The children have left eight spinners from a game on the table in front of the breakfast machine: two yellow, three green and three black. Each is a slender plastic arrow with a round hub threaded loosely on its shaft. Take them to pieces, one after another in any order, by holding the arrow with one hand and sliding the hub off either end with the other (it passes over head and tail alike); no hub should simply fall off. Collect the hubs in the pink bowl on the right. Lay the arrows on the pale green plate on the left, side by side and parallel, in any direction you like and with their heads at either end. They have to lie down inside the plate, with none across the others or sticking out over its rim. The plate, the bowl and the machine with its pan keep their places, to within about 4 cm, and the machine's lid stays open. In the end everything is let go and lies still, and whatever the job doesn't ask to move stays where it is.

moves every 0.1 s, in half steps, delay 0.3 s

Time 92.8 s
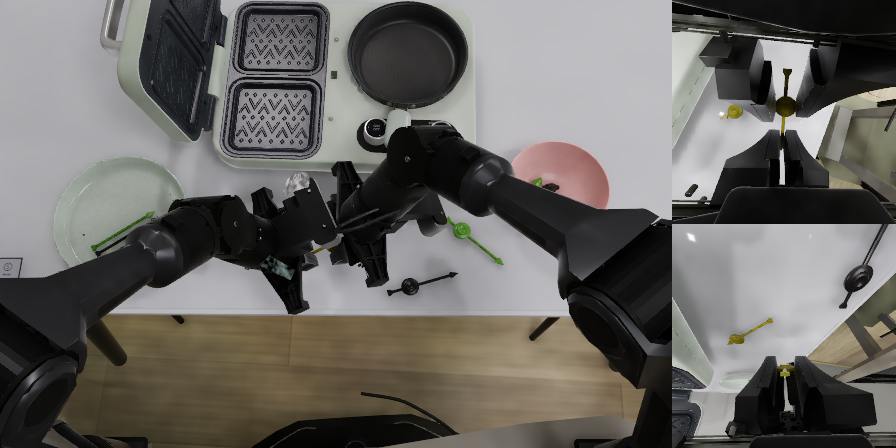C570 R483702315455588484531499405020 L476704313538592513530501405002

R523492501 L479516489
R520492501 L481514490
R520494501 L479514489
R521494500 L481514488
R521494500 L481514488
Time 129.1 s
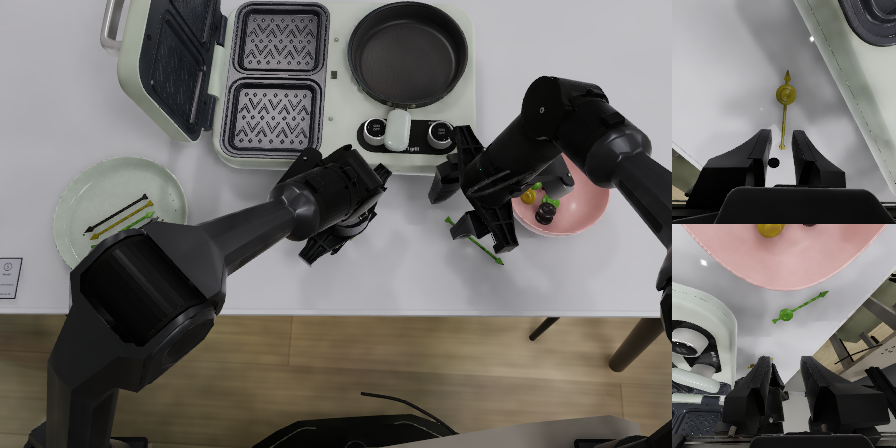C570 R519695322462592486532498405035 L487712324494599514566493575022

L500500500500500500479
L500500500500500500493
hold
hold
hold
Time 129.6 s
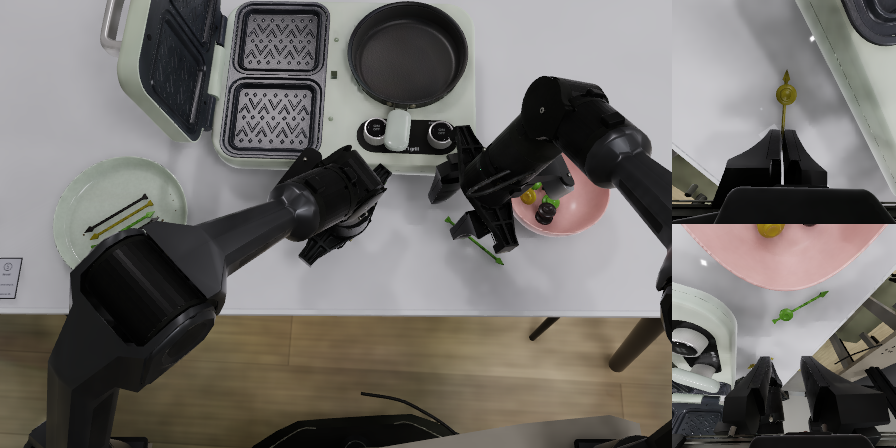C570 R519695322462592486532498405035 L487712324494599514566493575000

L499488499499506499500
L497476497499512499500
L497474497500528497500
L499472496500540494500
L498474494500546494500
L496476496502548493500
L497478497502548493500
L497480497503548492500
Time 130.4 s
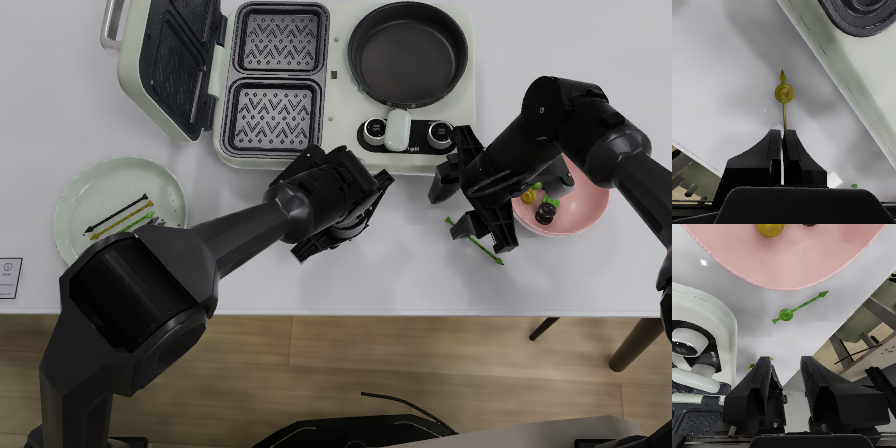C570 R519695322462592486532498405035 L486711322495599514577494563000

L497480497503548492500
L497482497505548490500
L497482497505548490500
L497482497508548491500
L497484497508548491500
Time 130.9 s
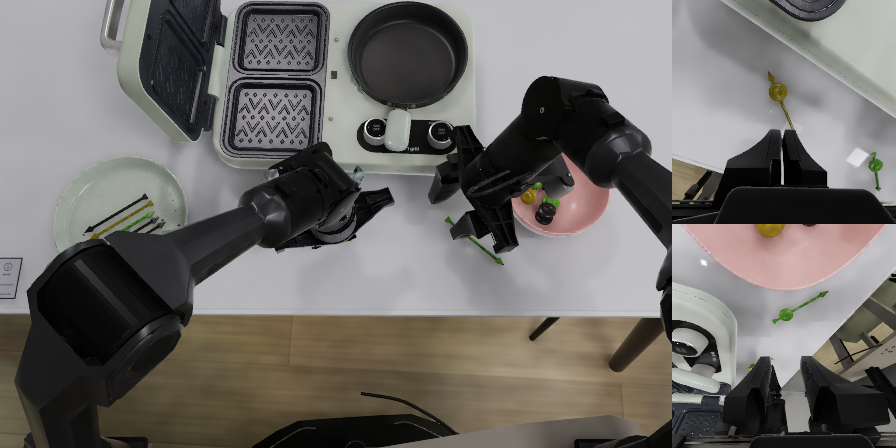C570 R519695322462592486532498405035 L484709321502599514594493534000

L500484497509548489500
R487500498 L501484499509548489500
R478500496 L501484499512548489500
R466502495 L500484500512546489500
R461502495 L500486500512546489500
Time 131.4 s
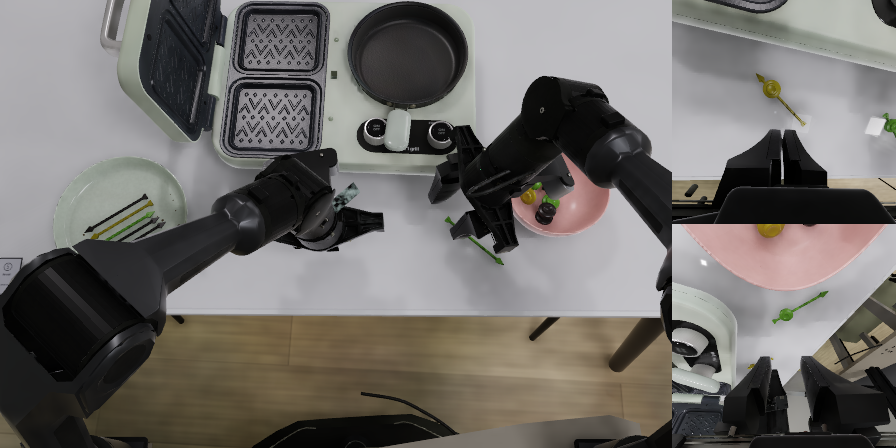C570 R519695322462592486532498405035 L481707318510599513599490499000

R459504499 L500486500513544488500
R456506502 L501486501515544490500
R457508503 L501486501516544488500
R457508503 L503486503516544488500
R457508503 L501486504516544488500
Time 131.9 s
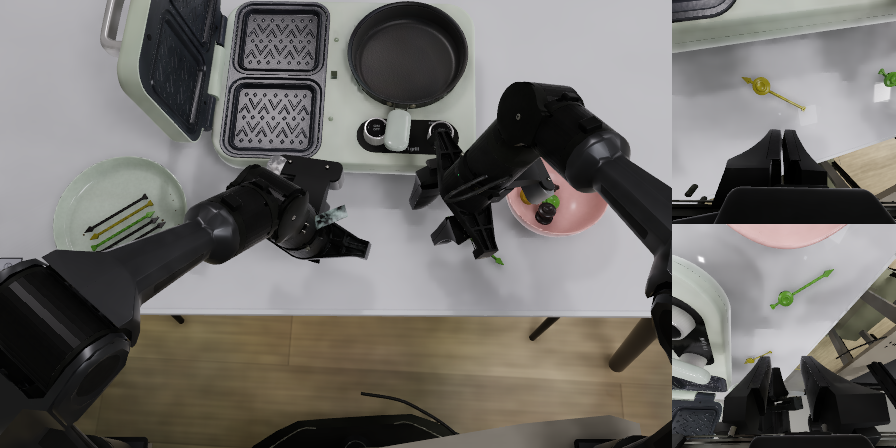C570 R512694320463592485533498406035 L479706316518598512593487465000

R457506503 L501486504519544488500
R457506503503504500500 L500486503519542488500
R457506503 L501486504520542490500
R457506503506504500500 L500488506520542490500
R459506505 L500488506522540489500
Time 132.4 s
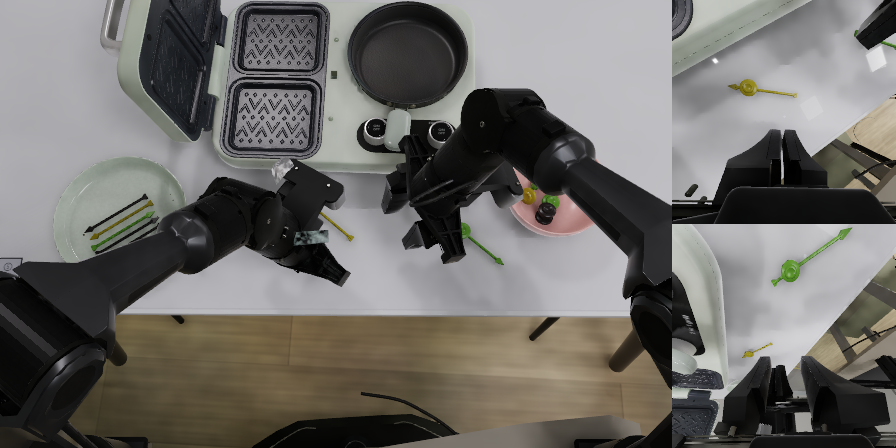C570 R503694319463591484532497405035 L477705313527596511573488433000

R470506508 L502490509516526491500
R474506510 L504490510515522490500
R477506510 L504490510513518491500
R477504510 L502490509515520492500
R482504510 L504490510512512492500
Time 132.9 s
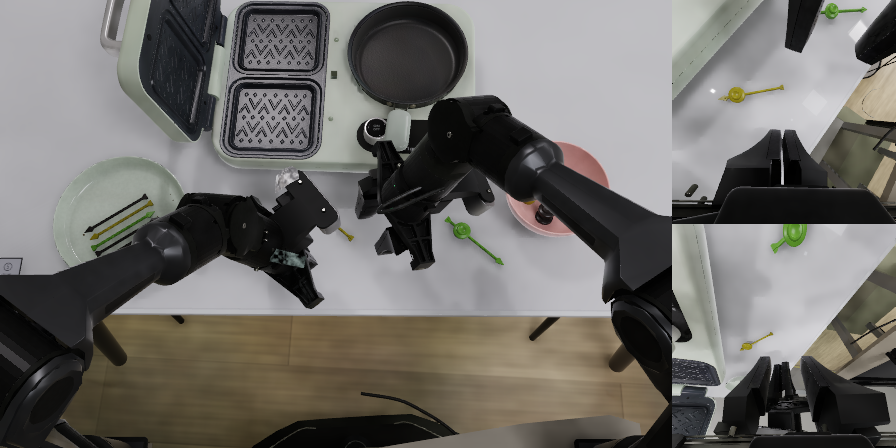C570 R496695317462591485531497405035 L475705312534594511551492414000

R484504512 L504490510512512492500
R484504512 L502490509512512492500
R482504510506500500500 L502492509512514492500
R482504510506500500500 L501492510512516492500
R487504512507502499500 L502492511509508492500
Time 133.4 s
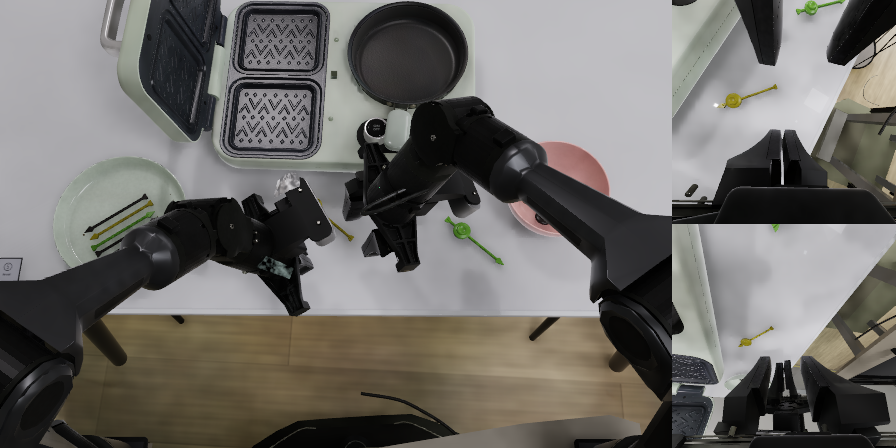C570 R492695317462591484531497405035 L474704311537592512538496408000

R492504512507502499500 L505492512507502493500
R495504512507502499500 L506494510503496495500
R496504514506500500500 L508494512503494495500
R496504514506500500500 L508494512502494493500
R499504514506500500500 L508494512502494493500
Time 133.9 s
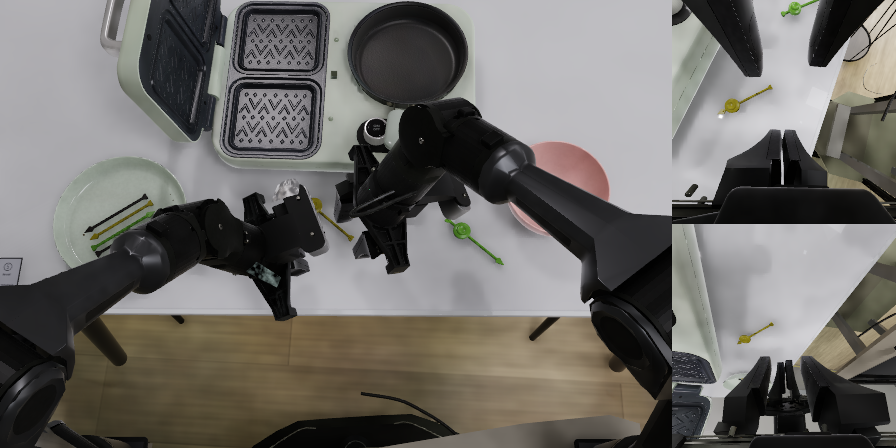C570 R490695316463591484531496405035 L474704311540591512527501404000

R499502511 L505496509502494496500
R499500508 L502498506
R500500506 L501498504
hold
hold
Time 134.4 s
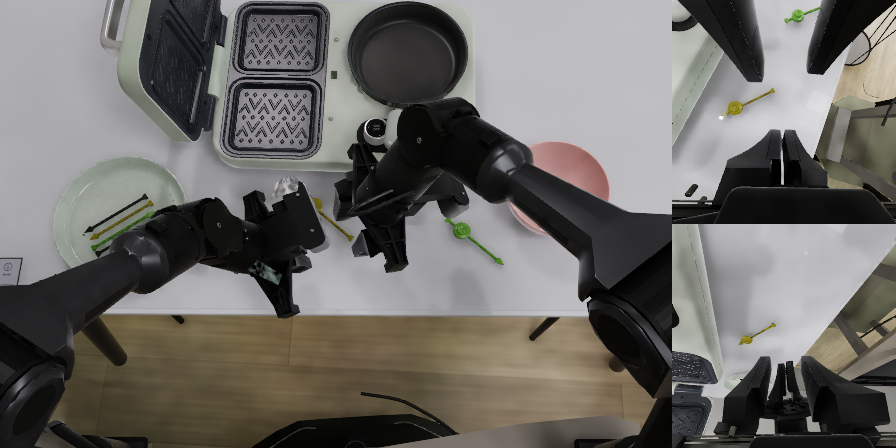C570 R489695317463592485531497405035 L474703312542590514529501404000

hold
R513500497510488502500
R524502494518474503500
R535502491525464502500
R540500491528462502500
R543500491530460503500 L504500507502512506514
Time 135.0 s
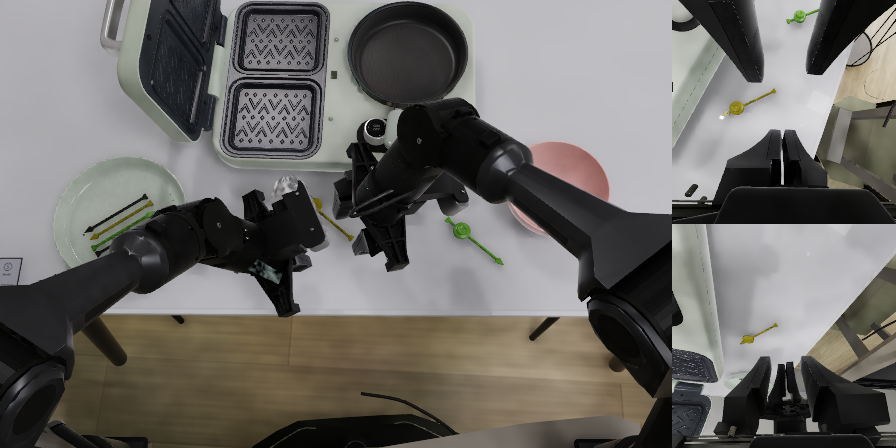C570 R490696317463592487535501406035 L474703312542590514530501405000

R543500491530460503500 L508498515506522513507
R542500493530460500500 L507500517507532517500
R540500494530460500500 L506508513506536522500
R540502494528460499500 L507510507503538524505
R542504493528460499500 L507510507503538524505
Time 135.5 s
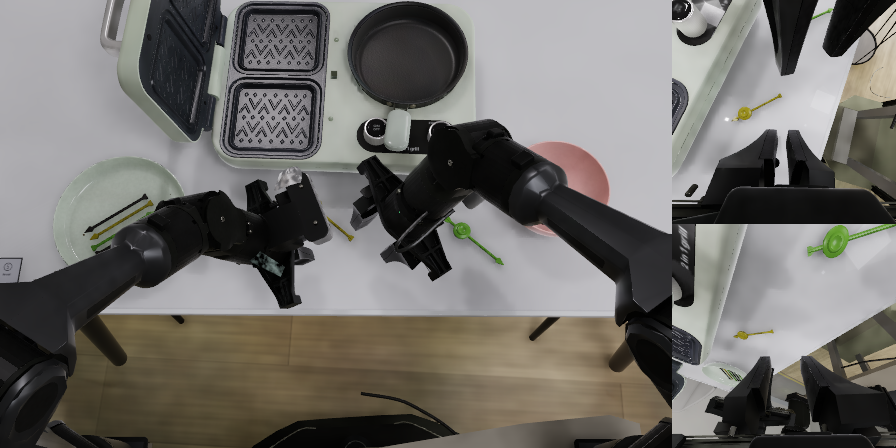C570 R497696315463593493559518421035 L475702315540590516526506404007

R542506493530460498500 L505508512504536523506
R542506493530460498500 L504508510504536523500
R543506494529460496500 L503506513504538523506
R541506495529460496500 L503506513503540524500
R541506495530460495500 L503504513501540523506
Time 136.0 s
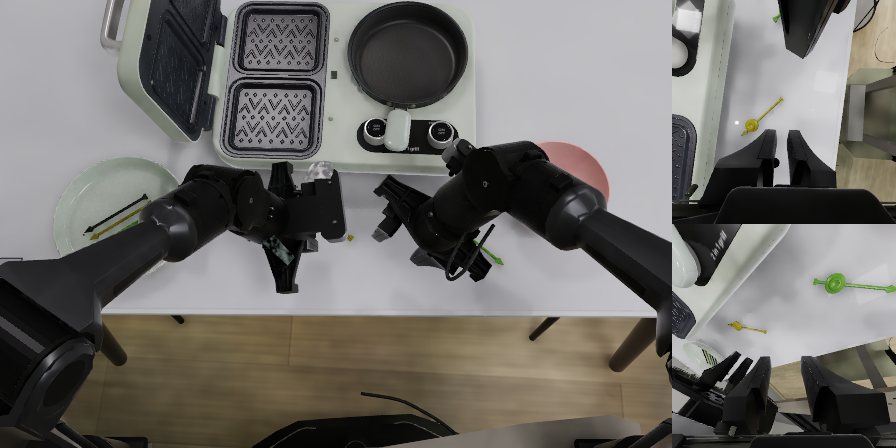C570 R505696313463593500578532446035 L477702319531594512502512401012

R541508495529462493500 L502504511501542523500
R541508495529462493500 L502504511501542523505
R541508495529462493500 L502504511501542523500
R540510494527462492500 L501504510500540521505
R534510496525466492500 L499502508499536520500
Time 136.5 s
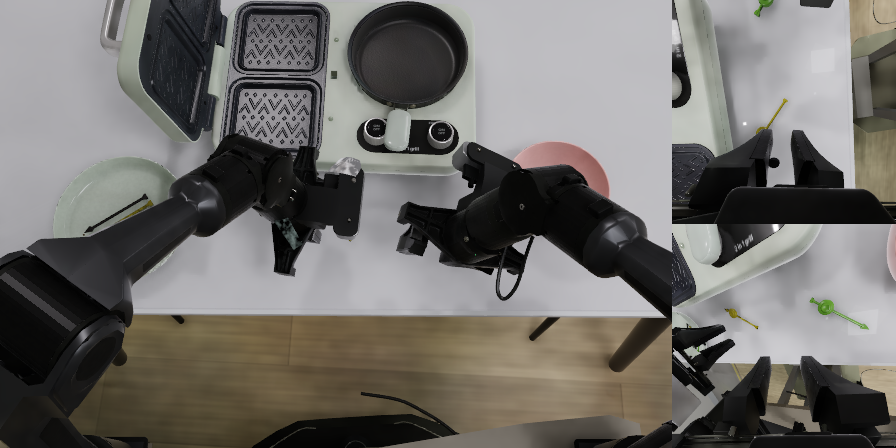C570 R513696311463593508590538477035 L479702323521597508477512403020

R527508497519474494500 L497502505499532517500
R517508501512486495500 L495500507499532517500
R510508502506494498500 L495500507499532520500
R505510503 L497500505497530518500
R505510503 L497498505497530518500
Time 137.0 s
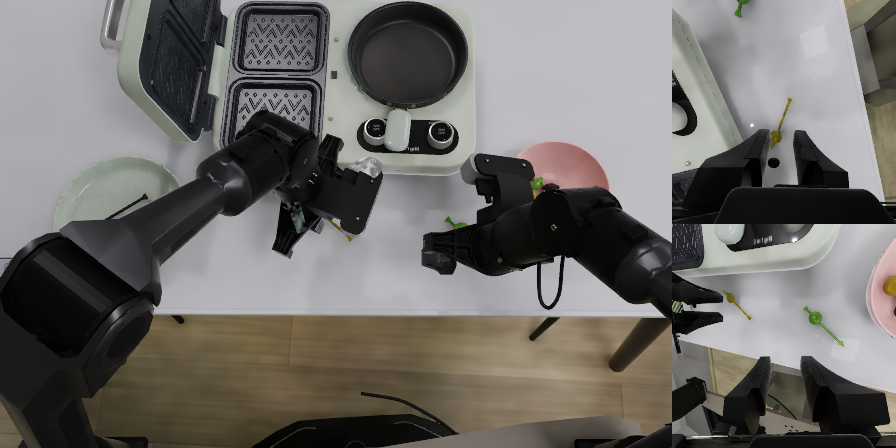C570 R520696309463592514593536508035 L481702327513599505454510412025

R503510503 L494498505497532518500
R503510503 L493498504496528517500
R503508503 L492498499498520513500
R501506501 L490496495498514510500
R500506500 L489496494499508508500
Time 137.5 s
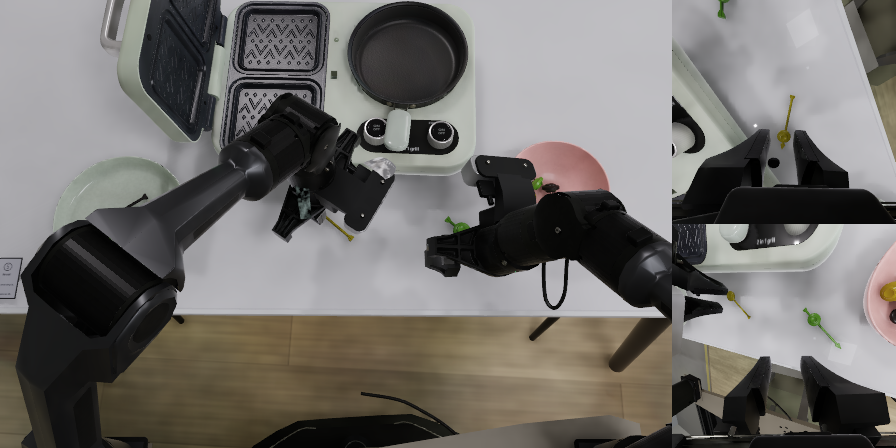C570 R520696309464592515593535510035 L483703330505600502439505421025

R500506500 L489496494498508507500
R500504500 L489496494498506507500
L489496491498506507500
L492496494500506506500
L495498497
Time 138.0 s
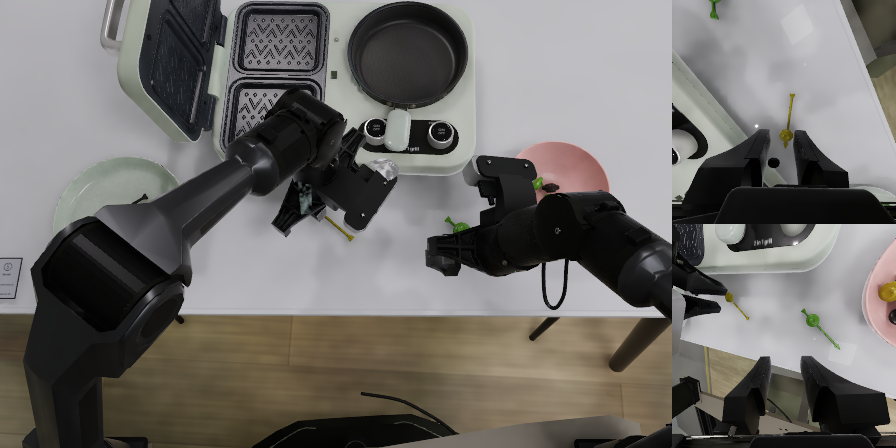C570 R520697310464592515593535509035 L482703331504600501436503423025

L496498498
L497498497
hold
hold
hold
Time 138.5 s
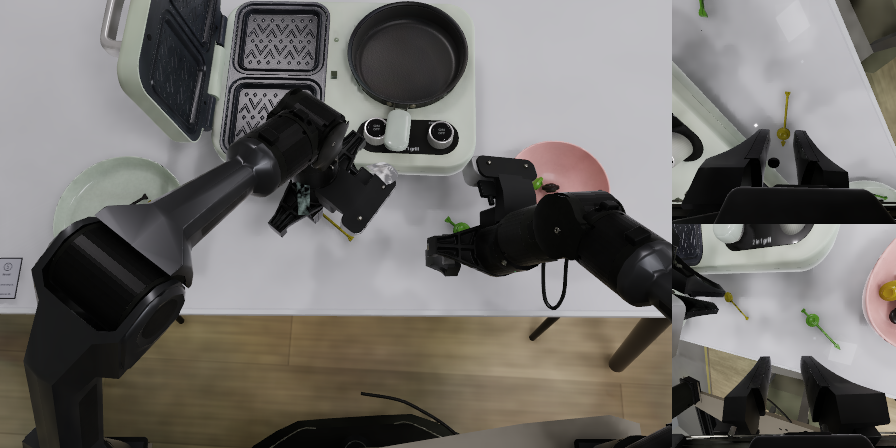C570 R520697310464592515593535509035 L482703330501600501434501425025

hold
hold
hold
hold
L510514491
L521528479
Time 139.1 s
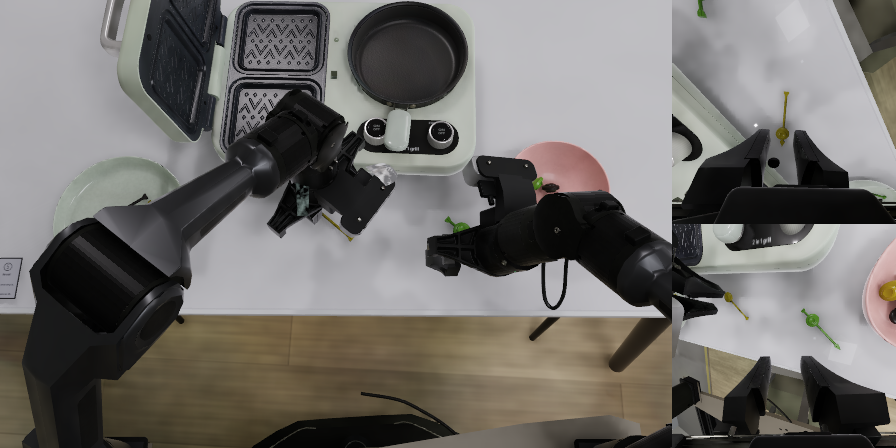C570 R520697310464592515593535509035 L481702330501600501434501425025

L524540479500500500495
L522548486501498499495
L513550497
L507548502
L504538504
L502532506
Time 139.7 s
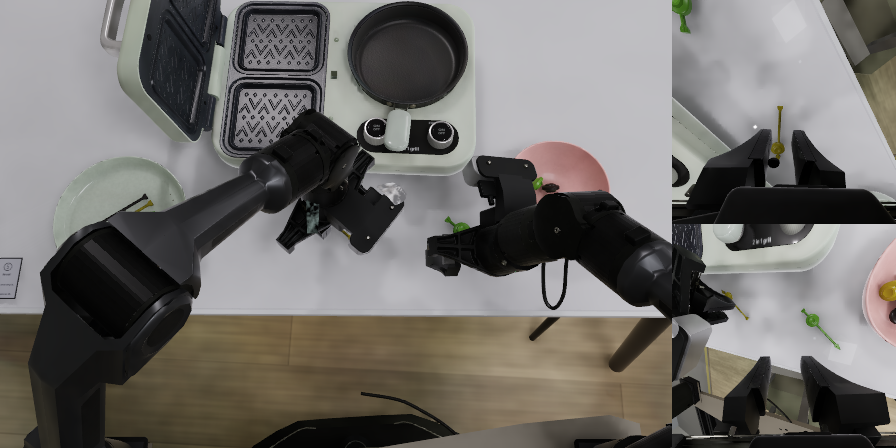C570 R520697310464592515593535509035 L484708325500600500433500426021

L502524506
L502518506
L502514506
L502512506
L501514504
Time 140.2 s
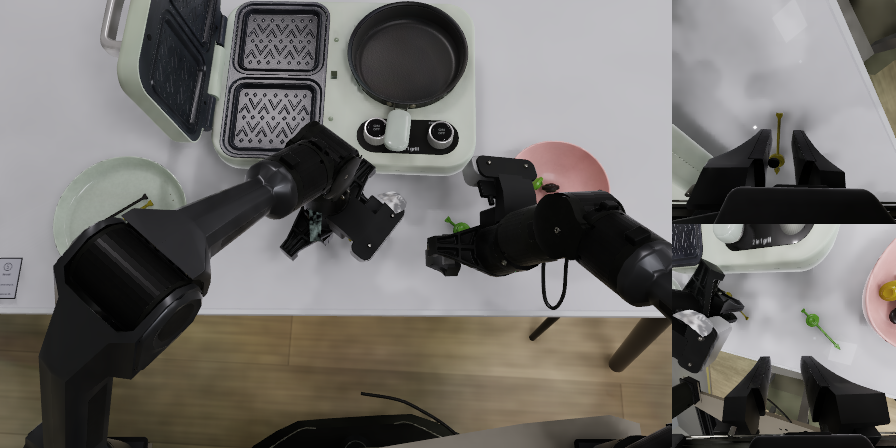C570 R520697310464592515593535509035 L484712325500600500433500426021

L501510504
L503506503
hold
hold
hold
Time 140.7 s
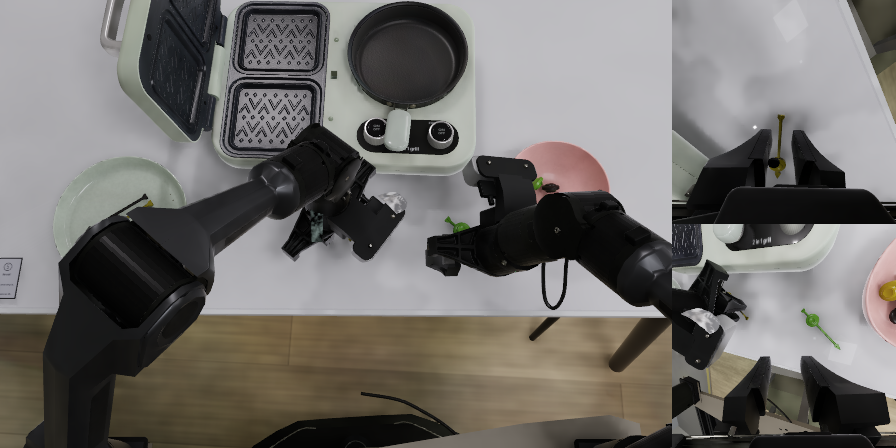C570 R520697310464592515593535509035 L485713325501600500433501425021

L500500500500500500479
L500500500500500500479
L500500500500500500493
hold
hold
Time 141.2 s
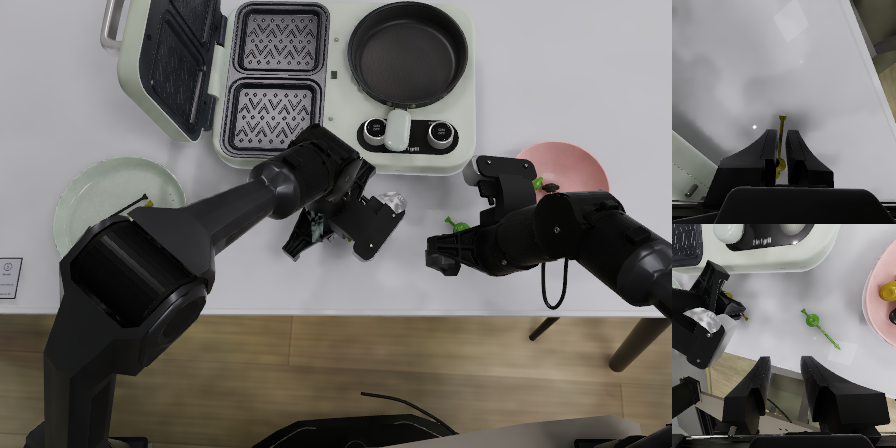C570 R520697310464592515593535509035 L485713325501600500434501425005

hold
L500488500500494500499
L500476500499488499499
L500474500497474497499
L501472501496462496499
L501472499495454494499
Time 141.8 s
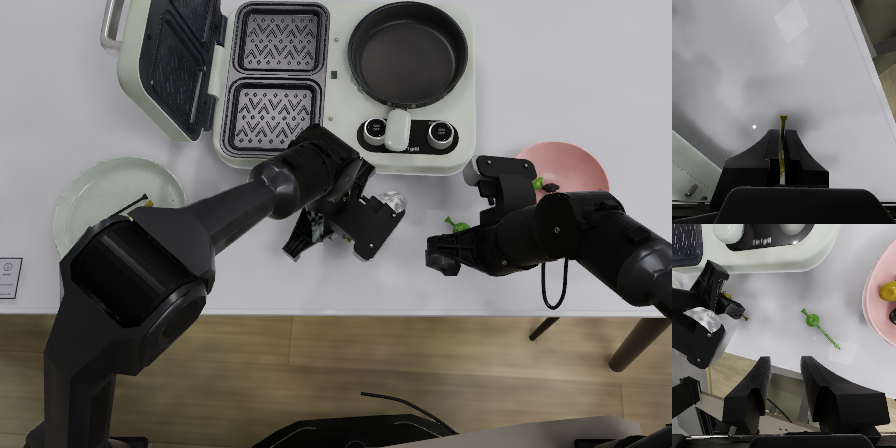C570 R520697310464592515593535509035 L485713326501600500435501424002

L502472496493450493499
L500472497493448493499
L500472497493448493499
L501472499492448494499
L501472499492448494499
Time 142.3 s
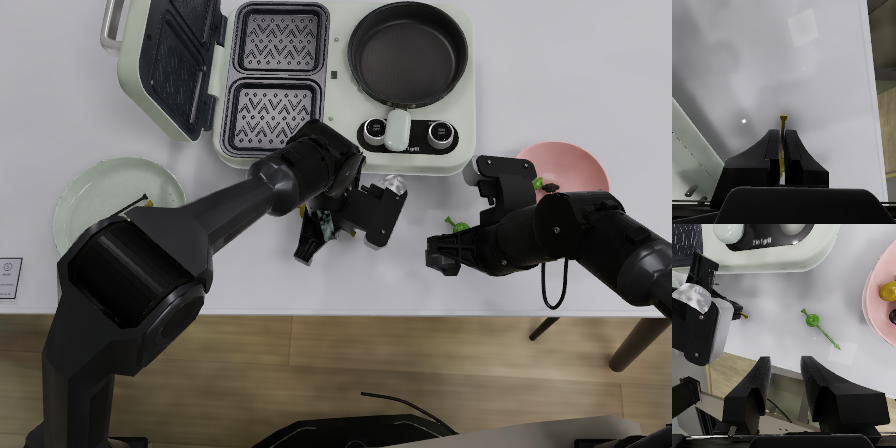C570 R520697310464592515593535509035 L485712326502600499456500410002

L501472499492448494499
L500472497492448494499
L500472497492448494499
L500472497492448494499
L502472496490448495499
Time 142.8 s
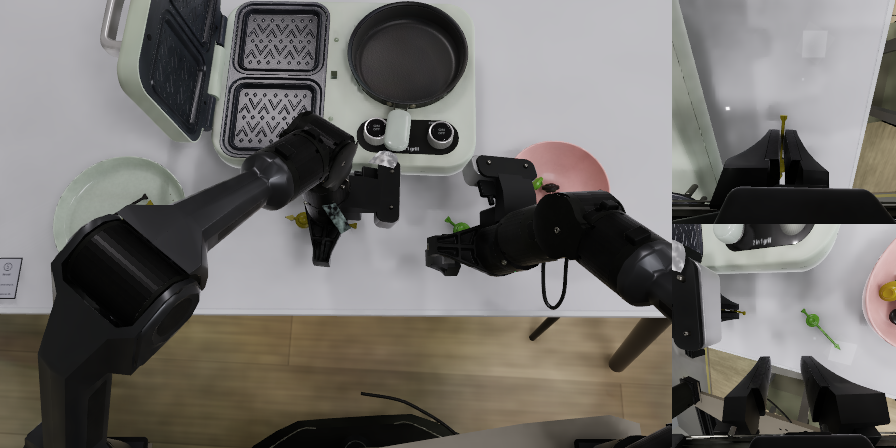C570 R520697310464592515593535509035 L485710325504600497490497401002

L500472494490448495499
L500472494490448495499
L498472494489448494499
L498472494488448495499
L499474493488448495499
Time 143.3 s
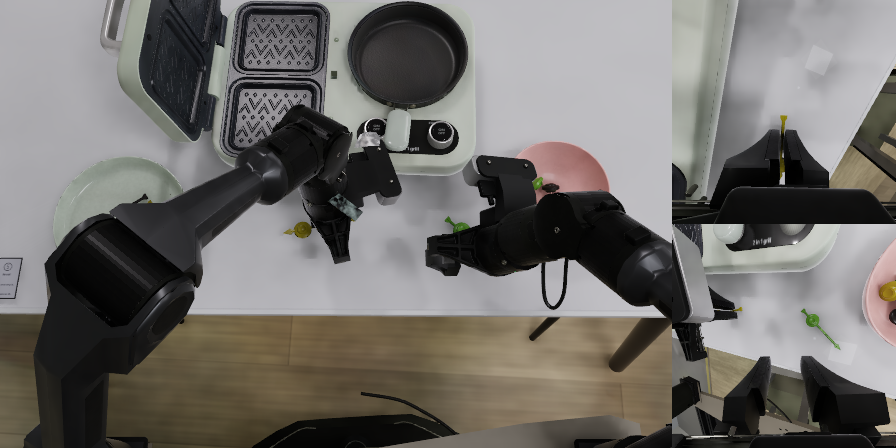C570 R520697310464592515593535509035 L484708325507600494524493403002

L498476491489450497499
L498476491489450497499
L496476490489450497499
L495478488486448496499
L495480486485448498499
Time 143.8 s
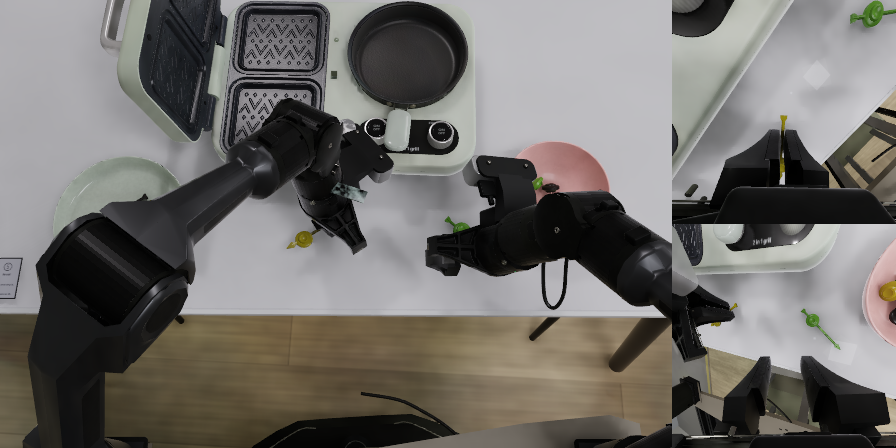C570 R520697310464592515593535509035 L483706324510599492556488418002

L494482484485450498499
R487500498504494499500 L493482483485450498499
R475500496510486496500 L493482483483450499499
R463500495514480495500 L494482484483450499499
R462500499519478494500 L494484484483450499499
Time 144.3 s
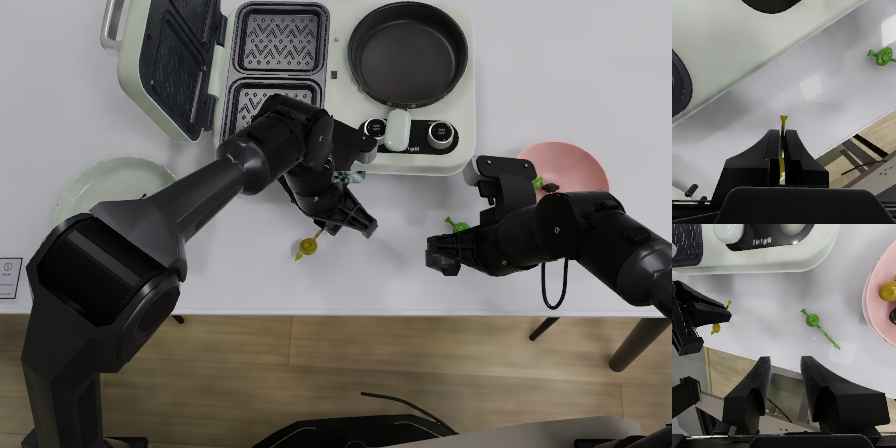C570 R520697310464592515593535509035 L482705323513599489582483445002

R462500502520478496500 L493484483483450499499
R461498505522478494500 L493486483483450499499
R460496506523476496500 L493486483482450500499
R460496506523476496500 L495486483482450500499
R460496506523476496500 L495486483482450500499
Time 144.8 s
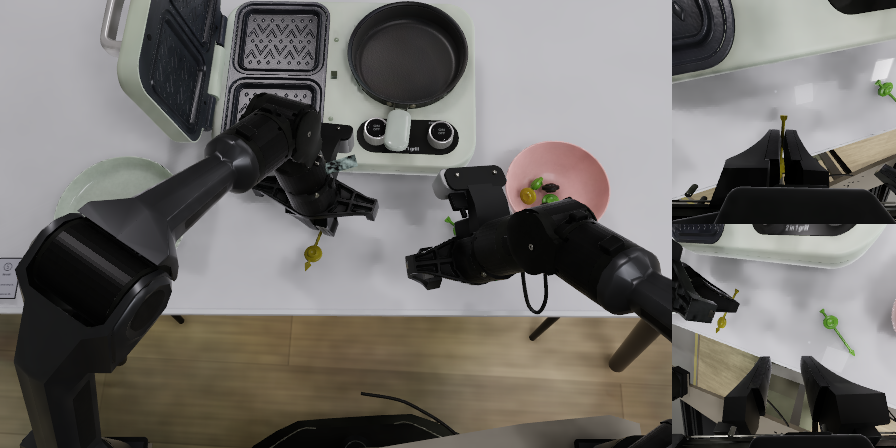C570 R514697307464592516592532524035 L481704322515598487595482474002

R458494507523476496500 L494486481482450500499
R458492507524478494500 L494488481482450500499
R456492507526478496500 L494488481482450500499
R456490507526478496500 L495490483480450502499
R454490509524476497500 L495490486480450502499
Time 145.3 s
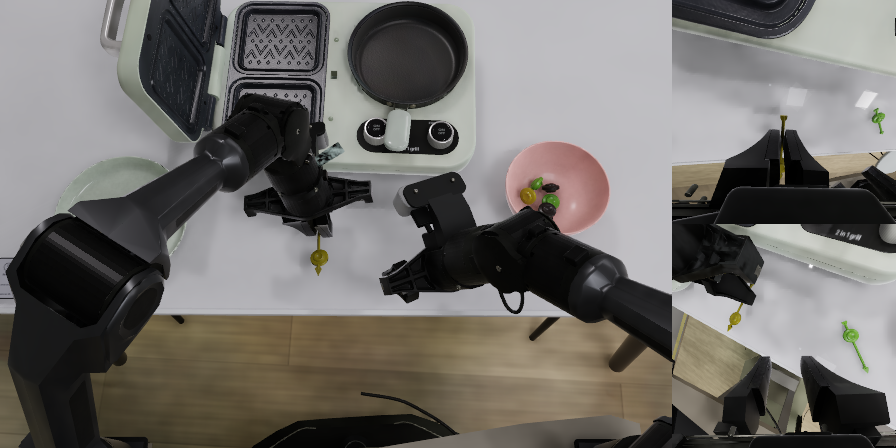C570 R507698306465592519587524543035 L480704320518597484598484508002

R454488509526476499500 L495490486480450502499
R451488508526476499500 L495492483479450500499
R463486509520484501500 L498490486485464498499
R464484511520484501500 L501490486486468499499
R465484509520484501500 L501490489486470499499
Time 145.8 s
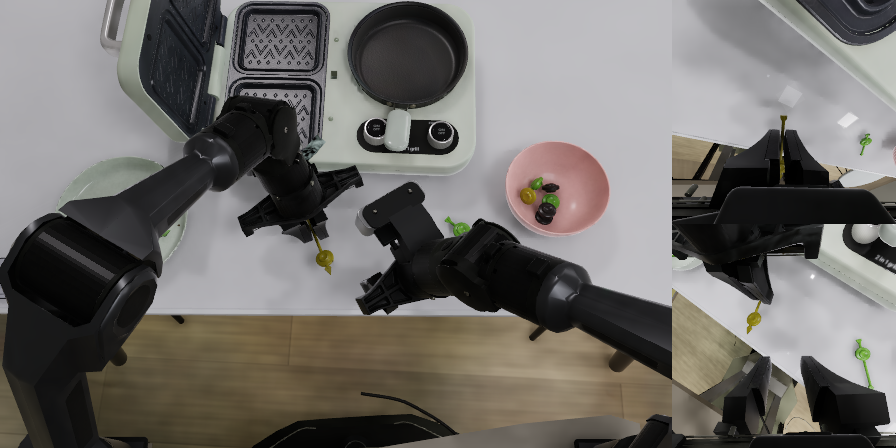C570 R500699305467592523580514559035 L478704319520596481590490541002

R464484508520482501500 L501492489486468499499
R470484508517488504500 L501492489489476499499
R471482510515488505500 L501492489489478499499
R470482508515488505500 L501490489490478498499
R467482508517486504500 L501490489487476498499
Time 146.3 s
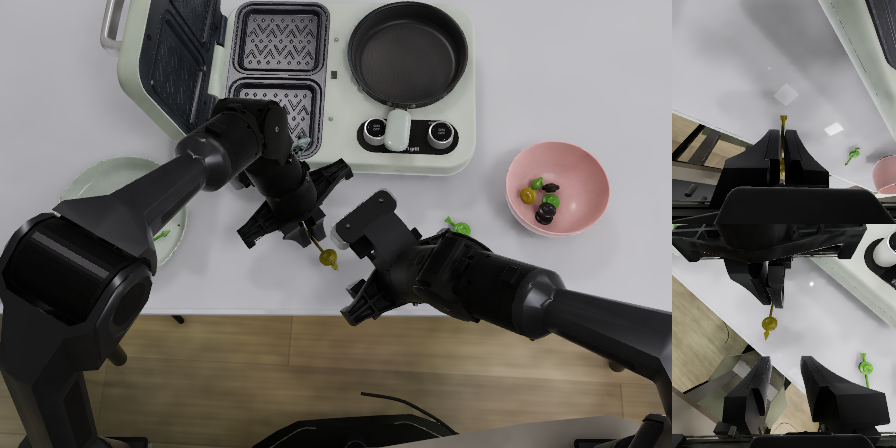C570 R496699304469591527574506567035 L477704318522595479580495560002

R467482508517484504500 L501492489487476498499
R470482508515488505500 L502492490490480498499
R475482508514490506500 L502492487492486497499
R481480509512494508500 L503490489493492498499
R481480509511494509500 L503490492495494497499
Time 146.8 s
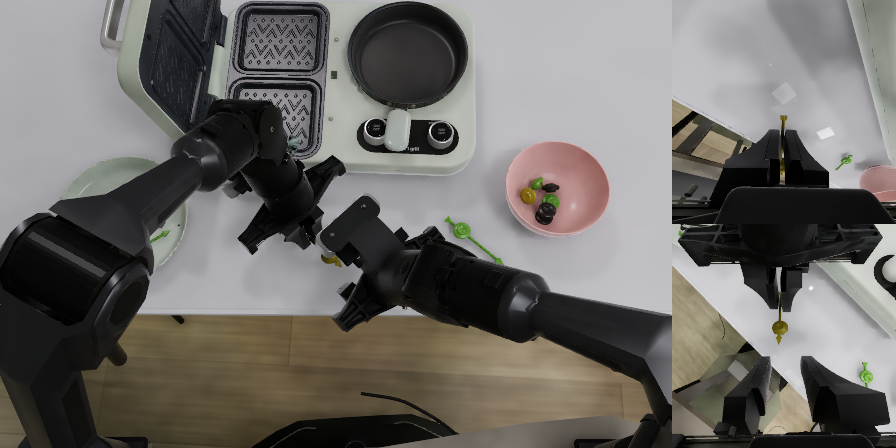C570 R493700304469591528570501571035 L477704318523595478572499570002

R483480507508496509500 L503490492495496497499
R483480507508494509500 L503490492495496497499
R487484506508496506500 L503490492495498497499
R490486506507496505500 L501492492
R494488502 L499496493
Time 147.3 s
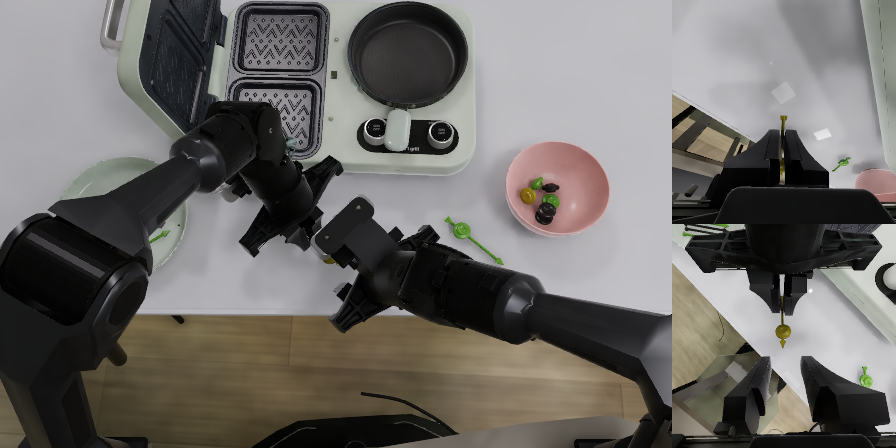C570 R491699305468590530569500573035 L477704317524595478569499573002

R497492503 L499498496
R499494501
hold
hold
hold
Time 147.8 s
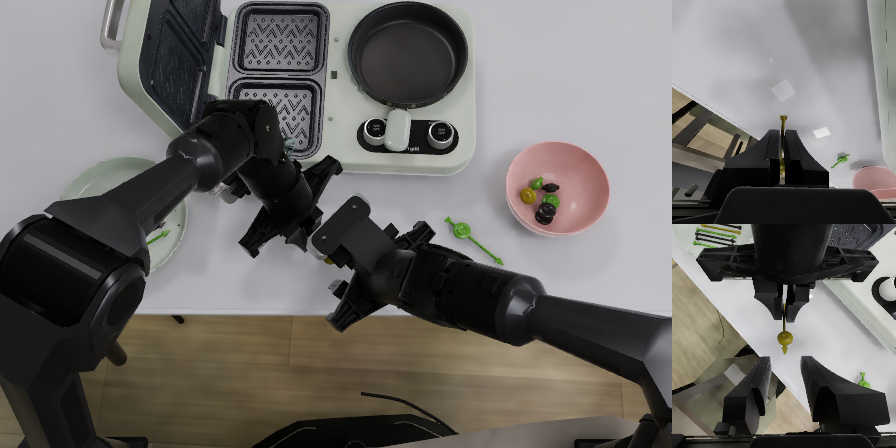C570 R490698305466588532567499574035 L477703316525594476568500573002

hold
R485508513
R469516528
R473518524
R476522521
R479522521
R485516516
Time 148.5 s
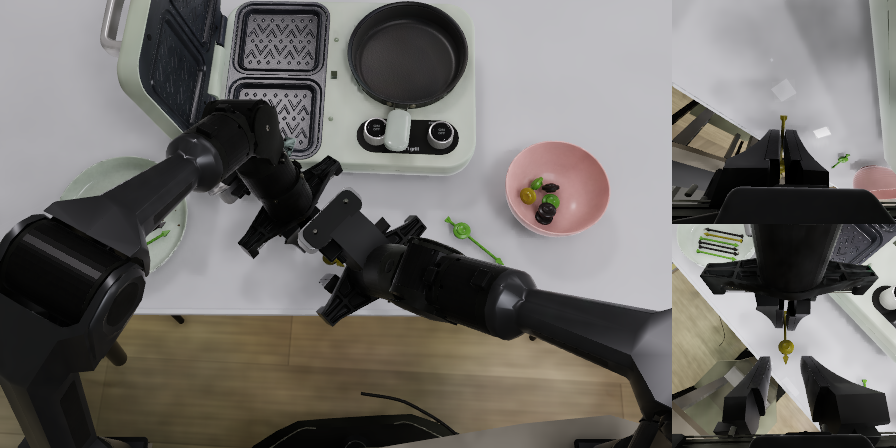C570 R486698308464588532567500574035 L477703316525594476568501573002

R491512511
R497510505
R500508506
R501508504
R501506501
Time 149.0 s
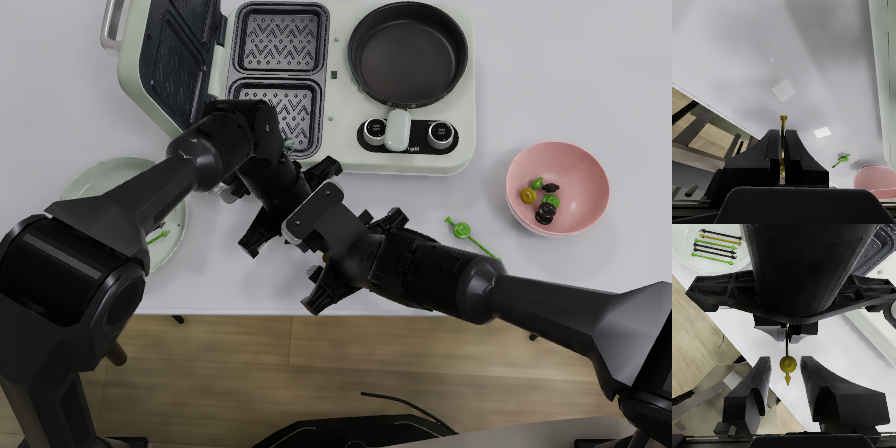C570 R483700311465588532567499574035 L477703316525594476568500573002

R501504501
R501504501
R501504501497500500477
R503506500497500500477
R503504500499500499488
R501502499500500500493
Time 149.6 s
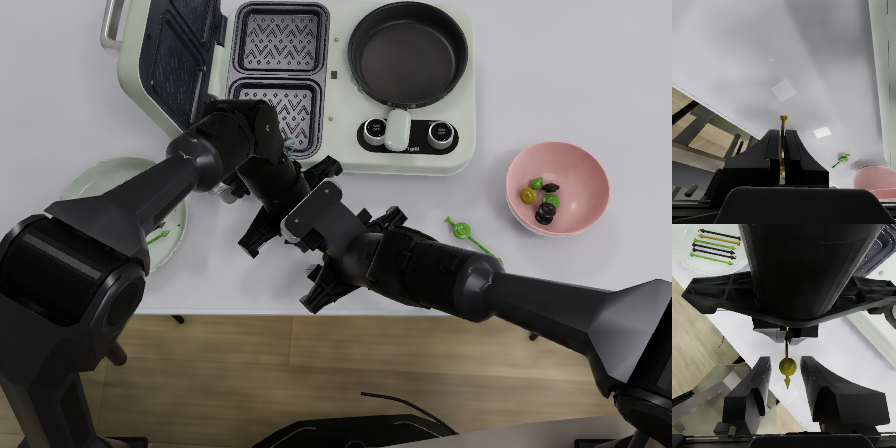C570 R482701311465588532567499574030 L477703316525594476568500573002

R501502499500500500493
R501502499500500500494
R503500497500500500504 L499502501
R506500495500500500490 L496504504
R510498491500500500504 L492506509
R515496487 L488508513
R519494483 L485510516
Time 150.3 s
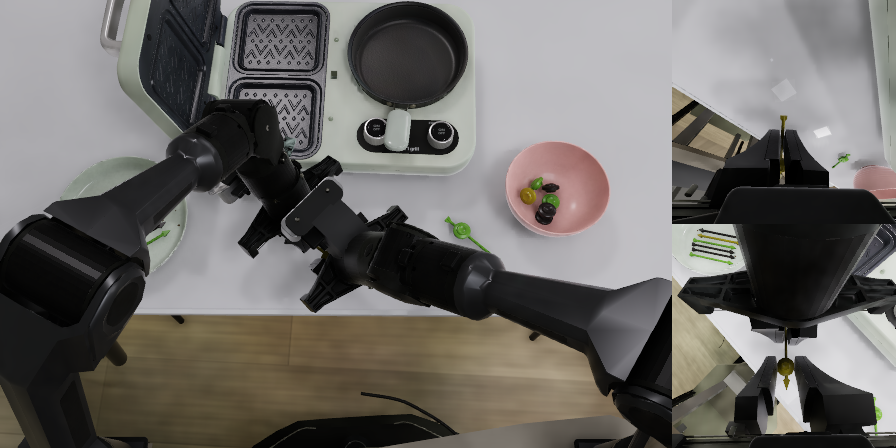C570 R483701311465588532567500574020 L477703316525594476568500573002

R522494483 L483512517
R519496486 L485510513
R519496486 L485510513
R518494484 L485512513
R518494484 L487512512
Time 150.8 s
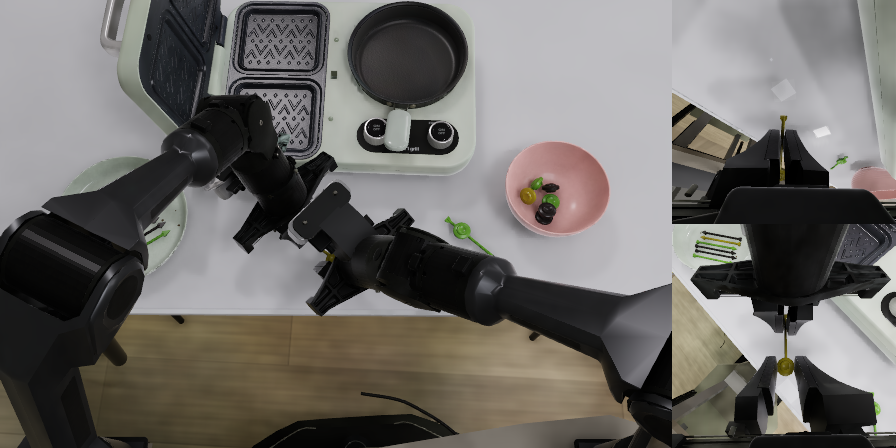C570 R484700310464587532567501574019 L475704318526594476568500573002

R513498488 L490510506
R510498491 L494508502
R507498493 L496506501
R506498495 L497506500
R506498495 L496508498
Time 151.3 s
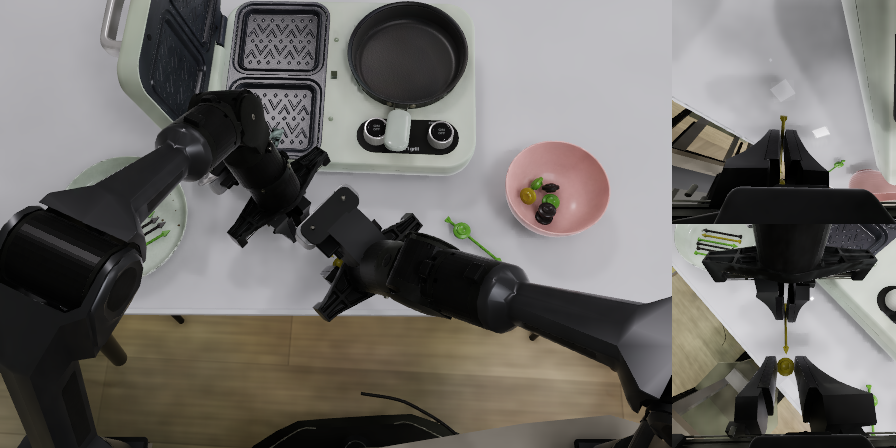C570 R486699308464588532567501574019 L473705320526594476568500573002

R507498496 L496506498
R507500496 L497504500
R504500496 L497504500
hold
hold
hold
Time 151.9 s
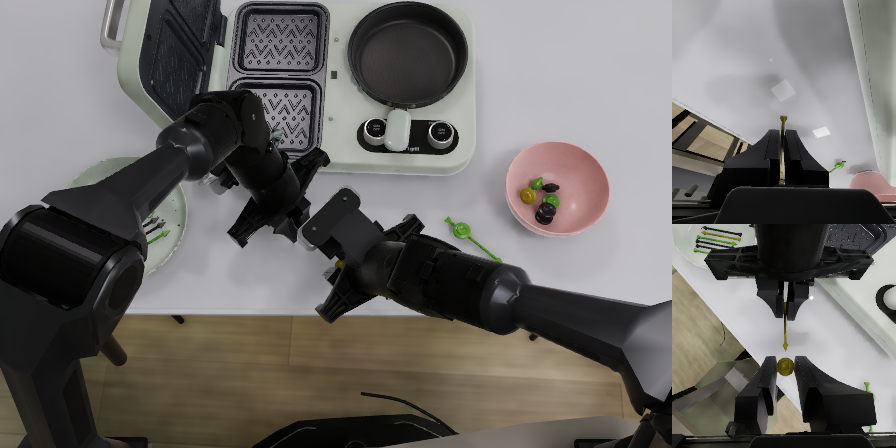C570 R487699308465588532567500574020 L473705320526594476568500573002

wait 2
R523500511496500496500 L481500479498488507499
R547498520495500491500 L463500461497476511499
R566496527492500488500 L446498451495464515499
R573496528491502490500 L439492455496460517499
R574498526491500490500 L433492466497460518499
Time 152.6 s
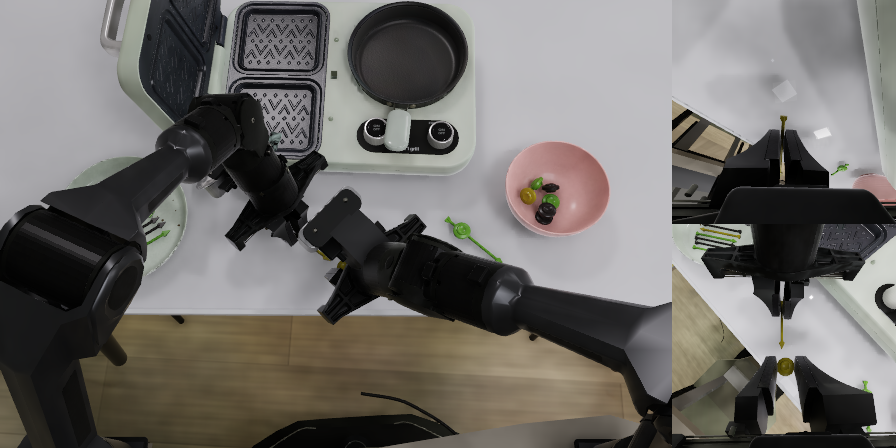C570 R490698309466589531567499575020 L470706317523594475565504576002

R572498524491500490500 L428492473497460518499
R572498524489500488500 L421494487499460520499
R572500524489500488500 L419496497499460520499
R572498524488500489500 L419496508499460520499
R569494527489500491500 L417496515499460520499
